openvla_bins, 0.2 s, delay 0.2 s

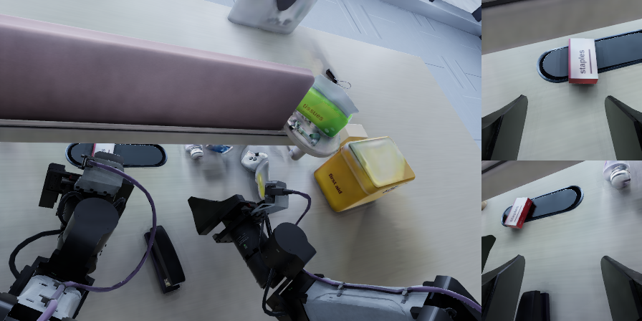R -64 84 728, -50 -73 46, 51 18 84, 75. L -279 32 672, -15 -73 67, 87 23 44, 77. Camera 700, 48 -50 -72

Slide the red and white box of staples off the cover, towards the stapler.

128 124 132 125 122 130 255 129 125 134 129 128 127 187
